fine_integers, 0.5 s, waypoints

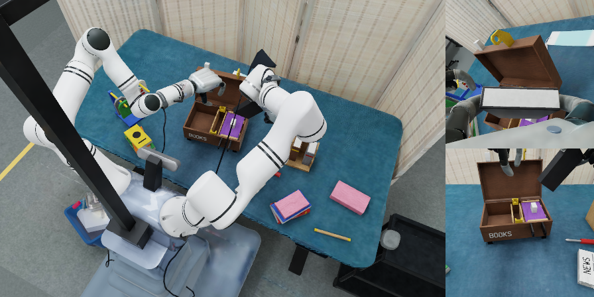R 491 -156 266, 46 74 -49, 44 -67 -60, 75, tips -4 79 139, -13 142 153, -15 87 76, -34 78 72, -51 80 66. L 455 6 245, 10 -35 -93, 93 -30 21, 40, tips 3 89 128, 20 126 150, 21 87 84, 37 78 73, 54 80 67. Camera -237 -341 1155, 48 22 -85, 42 -91 1
49129,-15591,26598,-21736,-2797,-8107,7549,-445,7860,13872,-1313,14242,15296,-1540,8675,7638,-3424,7850,7242,-5147,8045,6626,45459,634,24532,22747,16084,-1797,4012,287,8876,12812,2041,12554,15033,2123,8667,8376,3702,7772,7261,5429,7989,6716

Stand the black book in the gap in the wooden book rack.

51311,-27092,26704,-20861,-10077,-7663,2804,-444,7854,13877,-1314,14230,15297,-1540,8675,7638,-3422,7852,7238,-5146,8046,6625,46260,-2440,19178,27485,10673,1424,4659,286,8880,12808,2043,12527,15028,2122,8667,8375,3702,7772,7259,5429,7989,6716
